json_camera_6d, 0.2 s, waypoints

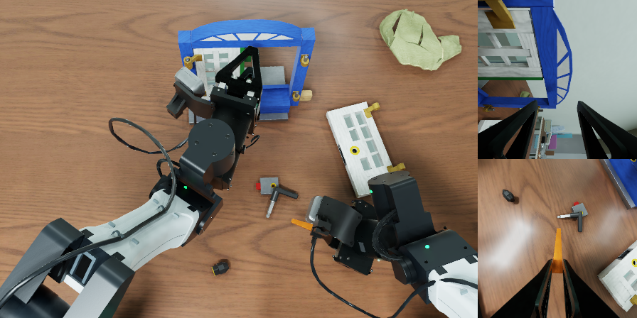R 149 123 833, -49 3 87, 38 -89 24, 14. L 18 -141 745, 30 -90 32, 1 -33 -94, 56. Camera 901, 0 -34 -94
{"right": {"position": [0.149, 0.123, 0.833], "rotation": [-0.785, -0.449, -0.428, 0.380, -0.893, 0.241], "gripper": 0.014}, "left": {"position": [0.018, -0.141, 0.745], "rotation": [-0.953, -0.289, 0.094, 0.008, -0.332, -0.943], "gripper": 0.056}}

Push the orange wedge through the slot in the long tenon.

{"right": {"position": [0.155, 0.113, 0.830], "rotation": [-0.730, -0.555, -0.399, 0.519, -0.830, 0.204], "gripper": 0.000}, "left": {"position": [0.018, -0.141, 0.745], "rotation": [-0.953, -0.288, 0.097, 0.005, -0.333, -0.943], "gripper": 0.056}}
